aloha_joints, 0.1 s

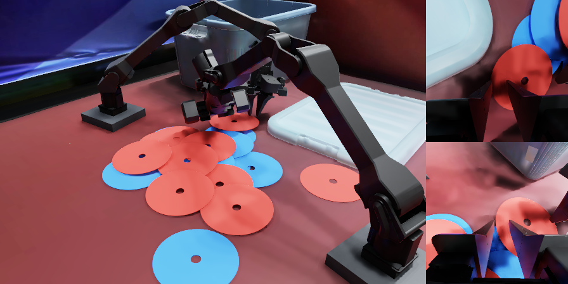R joints -3 143 107 -15 19 11, 177 159 41, 44 53 -72, 84 -53 13, 27. L joints 38 143 119 -75 15 72, 303 108 30, -29 -9 -95, -89 38 23, 25. Camera -516 -527 499, 62 62 -49, 71 -71 0
[0.658, 2.491, 2.070, -1.309, 0.262, 1.255, 0.29, -0.056, 2.487, 1.876, -0.264, 0.332, 0.186, 0.31]

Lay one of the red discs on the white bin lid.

[0.657, 2.500, 2.091, -1.319, 0.252, 1.252, 0.30, -0.053, 2.489, 1.873, -0.257, 0.342, 0.188, 0.30]
